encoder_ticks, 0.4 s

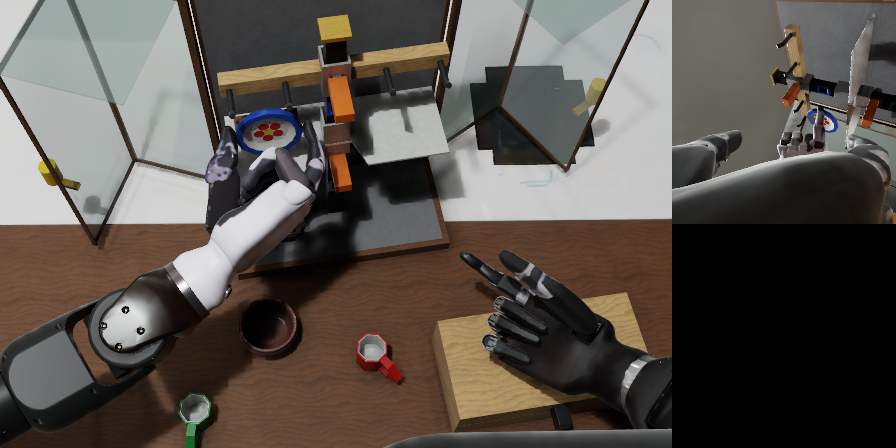R joints -34 -51 52 -27 126 -5 -34, 417 -84 182, 63 58 52, 44 28 -85, 76, tips -26 75 166, -27 169 169, -36 102 114, -47 103 106, -63 105 95. L joints -47 45 -62 -10 133 11 -6, 523 123 223, 98 16 14, 17 -98 -9, 61, tips 14 94 156, 12 174 153, 27 113 100, 43 111 100, 65 111 101. Camera 97 54 858, 46 0 -89, 1 -100 0
1667,1464,2637,1740,3480,1991,1661,76,-26,75,166,-27,169,169,-36,102,114,-47,103,106,-63,105,95,1510,2556,1343,1933,3565,2170,1979,61,14,94,156,12,174,153,27,113,100,43,111,100,65,111,101

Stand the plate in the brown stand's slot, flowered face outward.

1667,1464,2637,1740,3480,1991,1661,82,-26,76,166,-27,168,169,-36,102,114,-47,103,106,-63,105,95,1508,2519,1403,2028,3553,2168,2066,45,14,94,156,12,174,153,27,113,100,43,111,100,65,111,101
